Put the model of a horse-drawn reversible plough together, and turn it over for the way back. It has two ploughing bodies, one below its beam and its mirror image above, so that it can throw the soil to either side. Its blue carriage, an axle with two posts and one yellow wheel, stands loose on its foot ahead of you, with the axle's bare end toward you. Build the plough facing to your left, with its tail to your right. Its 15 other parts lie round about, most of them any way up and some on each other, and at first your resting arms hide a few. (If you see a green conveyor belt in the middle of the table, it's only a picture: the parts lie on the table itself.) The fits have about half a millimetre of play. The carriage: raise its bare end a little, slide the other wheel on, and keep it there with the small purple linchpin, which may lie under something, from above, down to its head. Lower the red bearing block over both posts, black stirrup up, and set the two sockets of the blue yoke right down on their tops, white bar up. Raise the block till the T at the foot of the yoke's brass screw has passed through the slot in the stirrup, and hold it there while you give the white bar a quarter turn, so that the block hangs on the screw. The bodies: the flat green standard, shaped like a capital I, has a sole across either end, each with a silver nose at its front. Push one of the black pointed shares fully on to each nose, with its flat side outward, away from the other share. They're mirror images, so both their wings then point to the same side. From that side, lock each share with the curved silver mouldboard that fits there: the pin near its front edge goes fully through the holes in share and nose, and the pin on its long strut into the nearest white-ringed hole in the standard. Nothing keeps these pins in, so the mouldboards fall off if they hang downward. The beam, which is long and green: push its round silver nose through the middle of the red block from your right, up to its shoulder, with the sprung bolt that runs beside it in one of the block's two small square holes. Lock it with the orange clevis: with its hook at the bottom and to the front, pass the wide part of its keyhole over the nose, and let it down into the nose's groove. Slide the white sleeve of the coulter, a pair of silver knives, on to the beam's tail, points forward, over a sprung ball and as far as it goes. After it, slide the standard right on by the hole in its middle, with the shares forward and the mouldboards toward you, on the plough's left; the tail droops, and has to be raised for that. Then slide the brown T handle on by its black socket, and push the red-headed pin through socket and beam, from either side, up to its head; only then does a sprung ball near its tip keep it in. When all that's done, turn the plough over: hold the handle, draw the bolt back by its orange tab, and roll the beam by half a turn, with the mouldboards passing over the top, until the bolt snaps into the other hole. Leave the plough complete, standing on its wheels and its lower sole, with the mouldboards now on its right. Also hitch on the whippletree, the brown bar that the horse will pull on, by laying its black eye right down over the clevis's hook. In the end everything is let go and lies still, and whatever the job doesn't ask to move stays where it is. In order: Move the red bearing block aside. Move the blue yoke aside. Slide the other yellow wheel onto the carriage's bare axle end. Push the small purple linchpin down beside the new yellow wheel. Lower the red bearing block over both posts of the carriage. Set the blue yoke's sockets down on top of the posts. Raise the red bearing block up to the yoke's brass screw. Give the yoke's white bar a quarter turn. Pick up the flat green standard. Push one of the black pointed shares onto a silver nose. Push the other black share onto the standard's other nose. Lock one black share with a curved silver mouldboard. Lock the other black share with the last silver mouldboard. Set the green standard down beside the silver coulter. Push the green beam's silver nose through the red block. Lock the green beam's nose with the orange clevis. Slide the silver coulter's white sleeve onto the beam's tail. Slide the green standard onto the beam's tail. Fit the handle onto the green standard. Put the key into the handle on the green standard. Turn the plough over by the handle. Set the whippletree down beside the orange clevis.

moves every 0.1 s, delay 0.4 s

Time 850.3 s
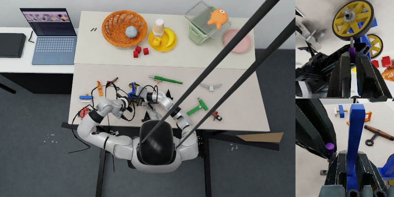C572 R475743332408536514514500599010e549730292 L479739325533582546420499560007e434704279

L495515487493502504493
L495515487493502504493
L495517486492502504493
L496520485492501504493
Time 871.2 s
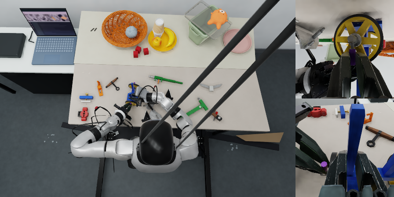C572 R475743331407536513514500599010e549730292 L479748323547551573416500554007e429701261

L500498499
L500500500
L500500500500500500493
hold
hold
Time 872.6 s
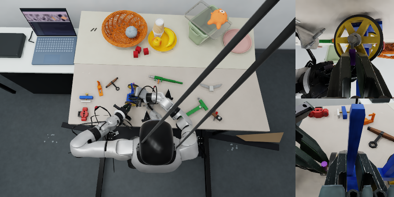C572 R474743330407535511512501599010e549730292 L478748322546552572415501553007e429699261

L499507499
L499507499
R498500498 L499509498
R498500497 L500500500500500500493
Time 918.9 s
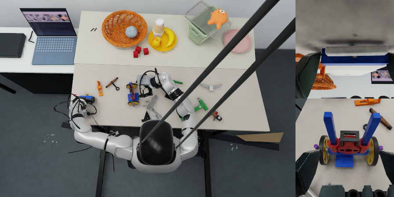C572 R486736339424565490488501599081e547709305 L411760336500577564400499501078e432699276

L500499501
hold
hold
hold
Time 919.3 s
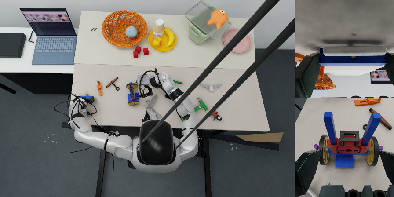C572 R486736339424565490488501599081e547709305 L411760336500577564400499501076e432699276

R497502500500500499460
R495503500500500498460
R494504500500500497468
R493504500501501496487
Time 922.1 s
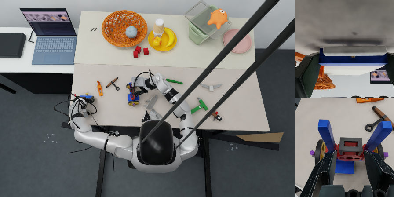C572 R481739338428569491488500599036e541709305 L411760336500577564400500500076e432699276

R501501500500501500470
R502502501499501500470
R502501501499501500470
R502502501
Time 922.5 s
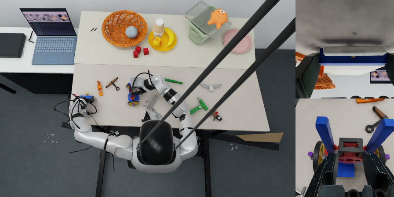C572 R479740338428569491488500599031e540709305 L411760336500577564400500500076e432699276

hold
hold
hold
R502500501499500504490 L503485500499499498490
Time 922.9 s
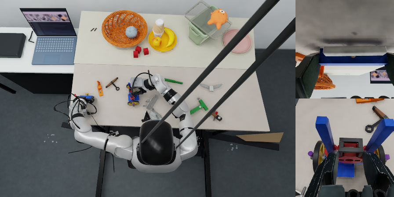C572 R479740338428569492488500599031e540709305 L411760336500577564400500500076e432698276

R503500501498500507490 L506471499497497497490
R503499501498500506490 L521468497489489488490
L537478495480482481490
L549483494474477474490
L552484492473476472490
L552482492474476472490
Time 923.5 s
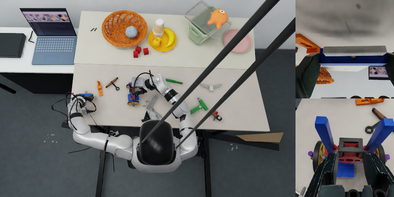C572 R480740338425566491488501599031e541710305 L412752338500577564400502497076e432695275

L553479494475476471490
L555475497477476471490
L555473499478476470490
L554473500478474470490
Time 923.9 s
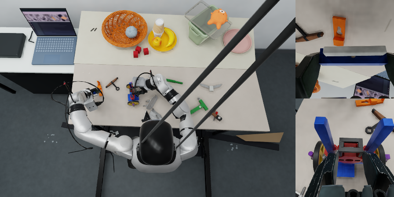C572 R480740338424565490488501599031e541711305 L426745337506590543409522466076e435691280

L556473501477474470490
L555474500476475471490
L555474499476475471490
L555475500476475472490
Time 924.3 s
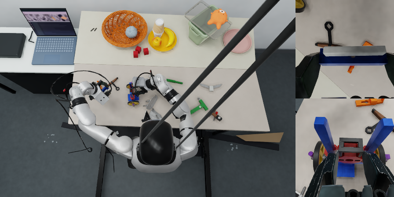C572 R480740338424565490488502599031e541711305 L443737336525594522433533433076e438690287

L554474500476475472490
L553475500475475472490
L554474501476475472490
L540491501483483480490
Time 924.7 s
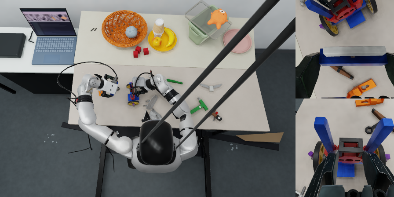C572 R480740338424565490488502599031e541711305 L461728337551586510470529409076e439688287

L525508500490491488490
L512510501497498495490
L508502501
L506496501
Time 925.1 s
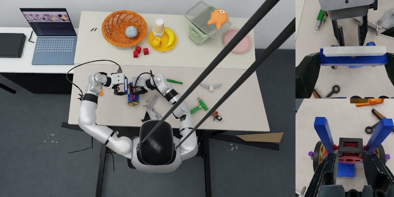C572 R480740338424565490488502599031e541711305 L477721338572569509506506400076e440686287

L505496501
L505496501
L505496501
L504496501
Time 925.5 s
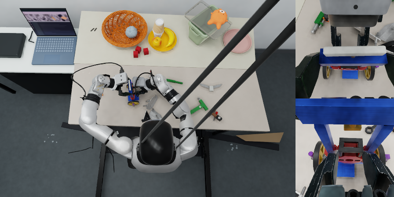C572 R480740338424565490488502599031e541711305 L481724337576565508513498401076e440687288

L503497501
L502498500
hold
hold
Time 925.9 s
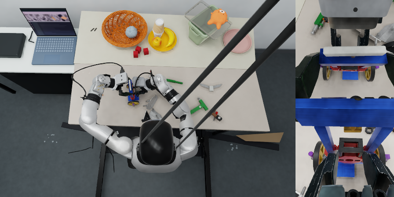C572 R480740338424565490488502599031e542711305 L482724338576564508512499401076e440687288

hold
hold
hold
L498502500501501497490
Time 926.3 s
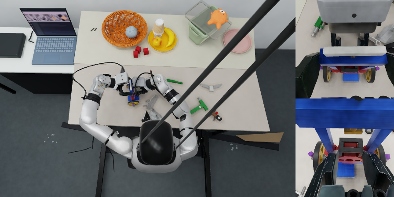C572 R480740338424565490488502599031e542711305 L482723338577564508511499401076e440687288

L496504500502502495490
L496504500502502495490
L497501501501501497490
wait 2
L499502499
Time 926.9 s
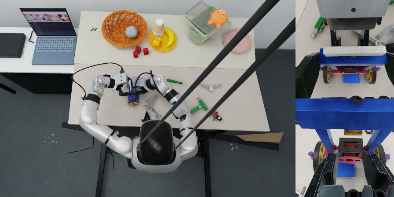C572 R480740338424565490488502599031e542711305 L482724338578562508510500401076e440688288

L499502499
hold
hold
hold
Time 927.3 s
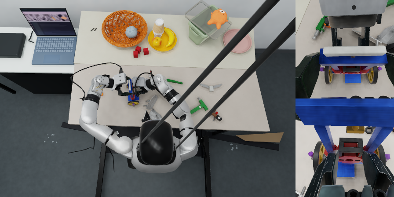C572 R480740338424565490488502599031e542711305 L481724338580559508509502400076e440688288

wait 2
L500502500
L500503499
L500503499
L501503499
L501503500
L500503500
L500503500
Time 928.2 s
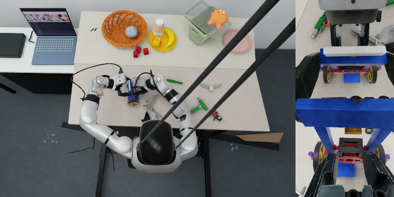C572 R480740338424565490488502599031e542711305 L481725338580559508509501400076e440689288

L501504500
L500504500
L500504500
L500503500
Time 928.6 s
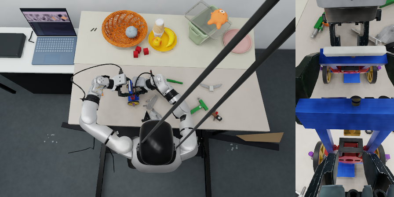C572 R480740338424565490488502599031e542711305 L481725337580559508509501400076e440689288

L500502500
L500502500
L500502500
hold
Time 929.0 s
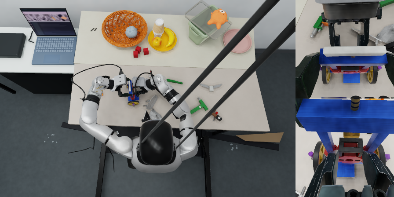C572 R480740338424565490488502599031e542711305 L481726337580559508509501400076e440689288

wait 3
L500502500
L500504500
L500504500
L500504500
L500504501
L500505501
L500506501
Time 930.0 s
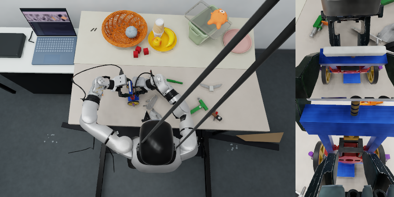C572 R480740338424565490488502599031e542711305 L482727337580559508509501400076e440690289

L500508500499499501490
L500500500500500500490
hold
hold
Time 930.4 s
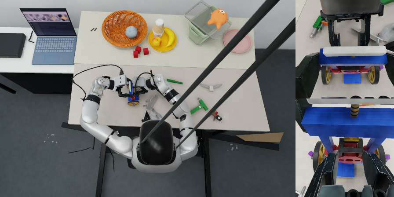C572 R480740338424565490488502599031e542711305 L482728337581559508508502400076e440690289

hold
L500501500500500500514
L500501500500500500506
L500501500500500500505
hold
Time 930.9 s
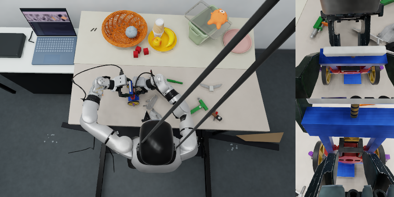C572 R481740338424565490489502599031e542710305 L482728338581558508508502400076e440690289

hold
hold
L498498500
L497497500
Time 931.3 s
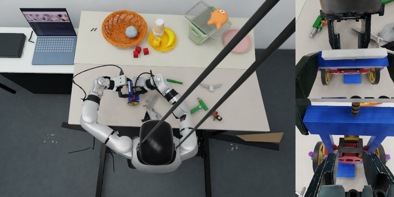C572 R480740338424564490488501599031e541711305 L482728337581559507508502400080e440690289

L490493499
L484488499
L480484499
L480483499
L486488500
L494493500
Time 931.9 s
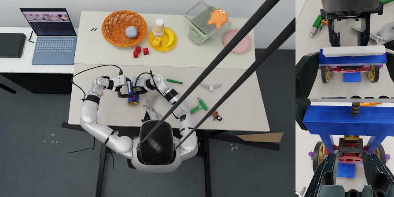C572 R480740338424564490488501599031e541711305 L480727337581559507508501400080e440690289

L499497500
L500497500
L500498500
L500498500
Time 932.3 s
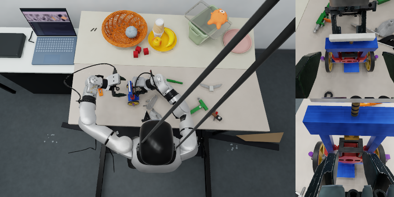C572 R480740338424564490488501599031e541711305 L474723337580559508508502400080e439689287

L500498500
hold
hold
hold
hold
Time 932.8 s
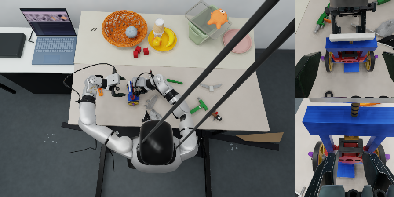C572 R480740338424564490489501599031e541711305 L474723337581559508508502400080e439689287

R500497500 L495492491498487502460
R499494500 L490483482497474504460
R499491500 L488483472494466505460
R498489500 L492491469491466506460
R499490500 L499501477491467507465
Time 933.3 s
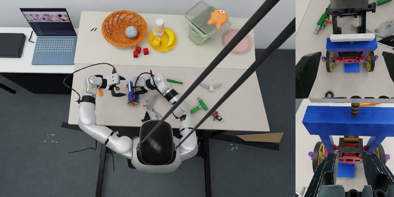C572 R480740338424565490489501599031e542710305 L474721337581558510511503401074e438689285

R499492500 L504506485492467506482
R499493500 L518524501493480505500
R498493500 L525536514495490503500
R499494500 L520529515497498502500
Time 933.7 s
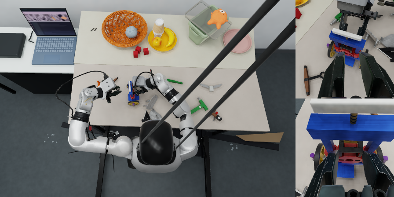C572 R480738338424565490489502599031e542709305 L469712330568560541550502413009e432685268

R499494500 L508514508
R499493500 L500503503
R499493500 L499503501
R499495500 L499503501
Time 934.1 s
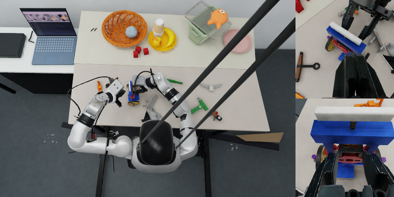C572 R480736338424565490489502599031e542709305 L475719331555567550567500426000e432685267

R499496500 L499503500
R499497500 L499502500
R499498500 L499502501
R499498500
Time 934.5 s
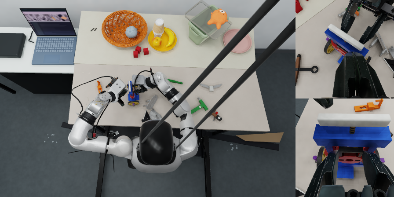C572 R480735338424565490489502599031e542708305 L476721332555566551568500427000e433685269

R499498500
R499498500
hold
hold
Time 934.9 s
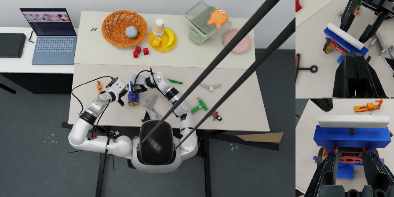C572 R480734338424565490489502599031e542708305 L476721332555567550568500427000e433685269

hold
hold
L503500500
L507500501
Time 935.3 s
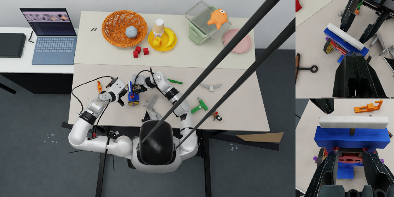C572 R480734338424565490488502599031e542708305 L476721332555567551568500427000e433684269

L510500501
L513500499
L512499500
L512498501
L511497502
L509496503
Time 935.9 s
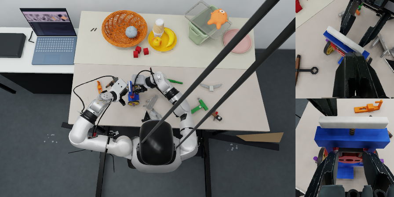C572 R480734338424565490488502599031e542707305 L477722333554567551568501427000e433684271

L507496504
L506496505
L505496506
L505496507
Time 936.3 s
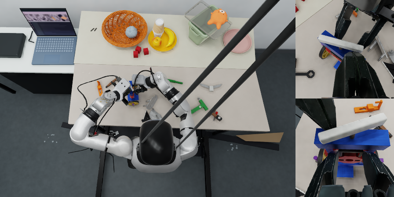C572 R480734338424564490488502599031e542707305 L481722334554568550568500427000e434683273

L504496506
L502496503
L501497501
L501497501
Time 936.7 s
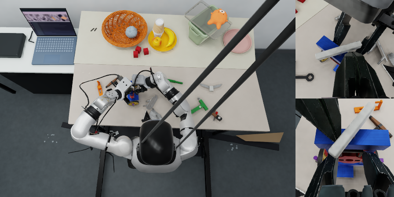C572 R480734338424564490488502599031e542707305 L483722335554568550568500426000e435683275

L501497500
L501497500
L501497500
hold
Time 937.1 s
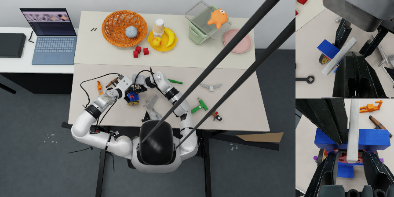C572 R480734338424564490488502599031e542707305 L483722336554568550568500427000e435683276

hold
hold
hold
hold
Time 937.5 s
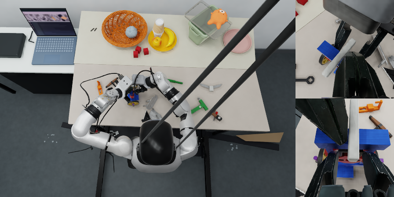C572 R480734338424564490488502599031e542707305 L483721336554567550568500427000e435683276

hold
R500502500 L497496492
R500503500 L494493485
R500503500 L494495484
R501504500 L496496486
R501504500 L496496489
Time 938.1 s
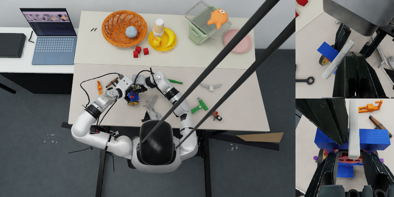C572 R480734338424564490488502599031e542707305 L484721336554567551568501427000e435683276

R501504500 L494495490
R501504500 L495497492
R501504500 L495497493
R501504500 L496497494
